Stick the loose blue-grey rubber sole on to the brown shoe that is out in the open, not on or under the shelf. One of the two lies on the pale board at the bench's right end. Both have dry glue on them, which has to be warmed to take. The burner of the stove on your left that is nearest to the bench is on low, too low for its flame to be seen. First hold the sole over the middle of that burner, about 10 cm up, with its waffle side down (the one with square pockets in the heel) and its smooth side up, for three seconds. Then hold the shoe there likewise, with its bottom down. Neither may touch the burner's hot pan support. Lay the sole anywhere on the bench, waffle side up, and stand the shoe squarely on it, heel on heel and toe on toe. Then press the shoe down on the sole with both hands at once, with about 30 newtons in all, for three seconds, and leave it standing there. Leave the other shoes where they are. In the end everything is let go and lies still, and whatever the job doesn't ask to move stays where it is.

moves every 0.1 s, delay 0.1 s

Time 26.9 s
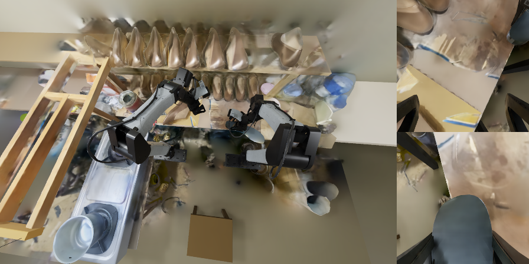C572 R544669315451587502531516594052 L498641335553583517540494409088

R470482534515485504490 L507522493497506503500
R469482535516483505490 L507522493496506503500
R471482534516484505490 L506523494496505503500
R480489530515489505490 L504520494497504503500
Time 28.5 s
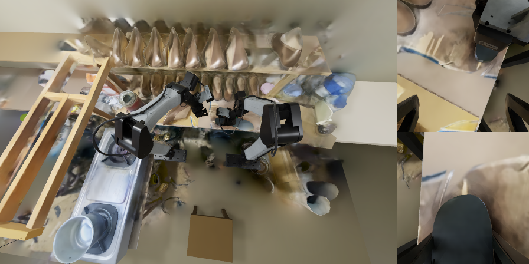C572 R532678325447585497509509599052 L501647333552585511533492406088

R496492510508497502490
R496492510507497502490
R496492510507497502490
R496492508507498502490
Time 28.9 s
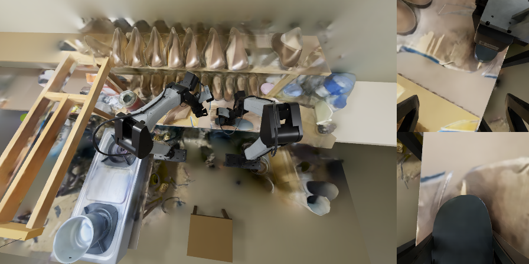C572 R531678325447585498508507599052 L501648334551585511533492406088

R497492508506498502490
R498493505504499501490
R498493504503499501490
R498493504
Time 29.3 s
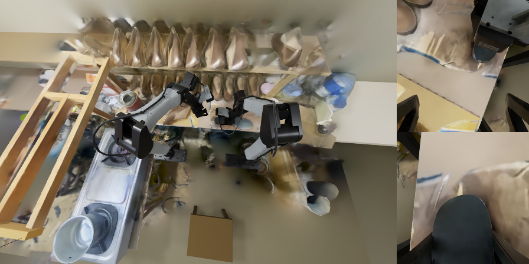C572 R531678326447585499506505600052 L501648334551585511533493406088

R499493504
R499493504
R499495503
R499496503
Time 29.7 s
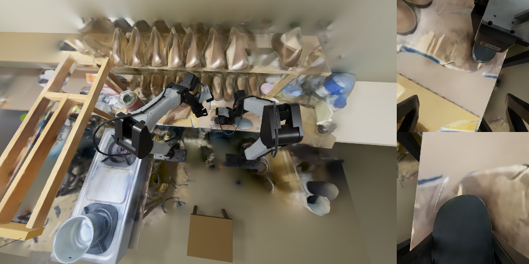C572 R531677327446584500506503600052 L501648334551585511533493406088

R500498502
R500498502
R500498502
R500498502
R500499502
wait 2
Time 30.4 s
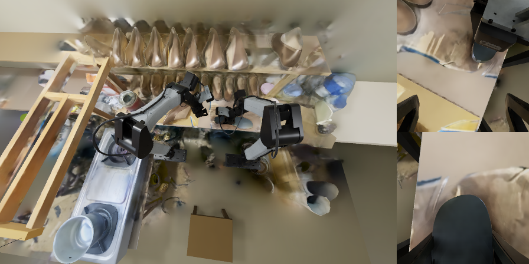C572 R530676327446584501506502600052 L501648334551585511533493406088

hold
R500500501500501500536
R500500501500501500536
R500500500499501500521
R501502499
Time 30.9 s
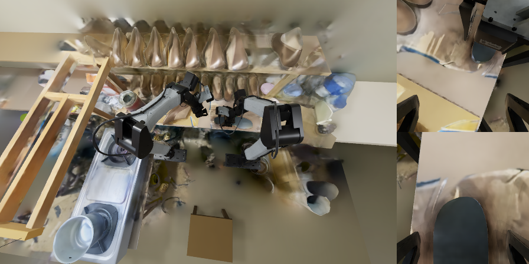C572 R530676327445584502505502600087 L501648334551585511533493406088

R501502499
R501502498
R504491498
R508479498
R515467500501503500500 L504502499500502499500
R520462502504506501500 L508504498500504499500
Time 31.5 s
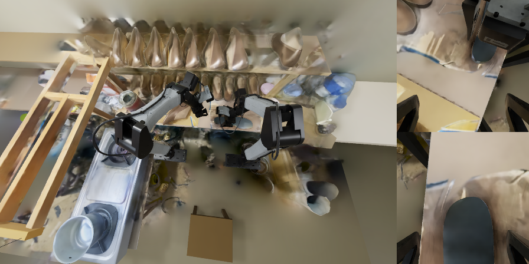C572 R531670326446584499507506600087 L502648334552585512533493406088

R521467501504507502500 L509505497500504499500
R522469497503510502500 L513508495500507499500
R524469493502513503500 L517510494501509499500
R521474494502512503500 L516510494500508499500
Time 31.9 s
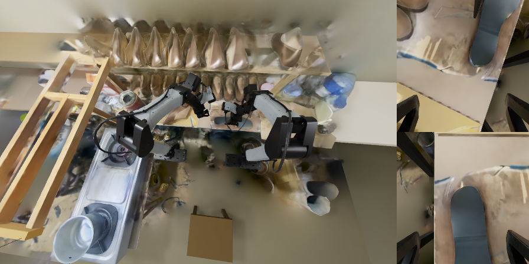C572 R539659324444583507518504598087 L506650333552585510528494404088

R519472494502514503500 L519512492500510499500
R519471492500516503500 L523513492501512498500
R516475494500514502500 L520511492500510498500
R514473496501514502500 L519512491500511498500
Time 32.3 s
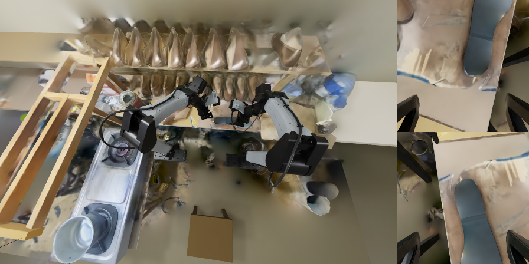C572 R545649321444581517532502595087 L512654331554584506518495402088

R513475494499514503500 L520511492500511498500
R513475494499515502500 L521511491500511498500
R510483498500511502500 L514507493500508498500
R508487498500509501500 L512503496500507498500
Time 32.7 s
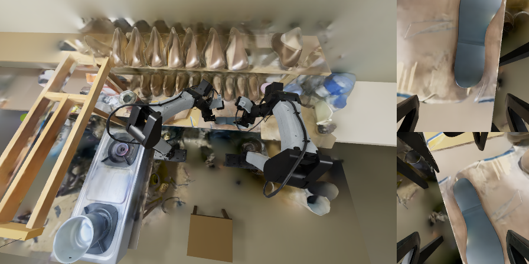C572 R548641318446580525544502590087 L518658329554584501508496400088

R508490497499509501500 L511503497500506498500
R509488497499508501500 L513504496500506498500
R509489498500508501500 L512501498501506497500
R508491499500507501500 L511499498501505497500
